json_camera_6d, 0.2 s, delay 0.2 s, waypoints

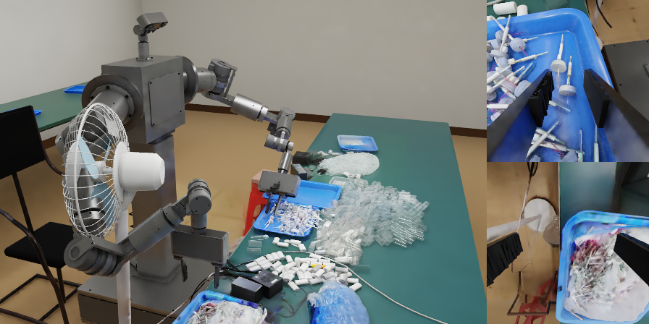R -129 356 1408, -1 94 34, 95 11 -29, 96. L 116 203 1939, -29 89 -35, -89 -12 43, 30. Camera 900, 0 -94 -34
{"right": {"position": [-0.129, 0.356, 1.408], "rotation": [0.315, -0.316, 0.895, 0.949, 0.112, -0.295], "gripper": 0.096}, "left": {"position": [0.116, 0.203, 1.939], "rotation": [-0.343, -0.435, -0.833, -0.893, -0.124, 0.433], "gripper": 0.030}}

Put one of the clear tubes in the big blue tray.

{"right": {"position": [-0.129, 0.356, 1.408], "rotation": [0.315, -0.316, 0.895, 0.949, 0.112, -0.295], "gripper": 0.096}, "left": {"position": [0.116, 0.156, 1.916], "rotation": [-0.352, -0.436, -0.828, -0.891, -0.116, 0.439], "gripper": 0.058}}
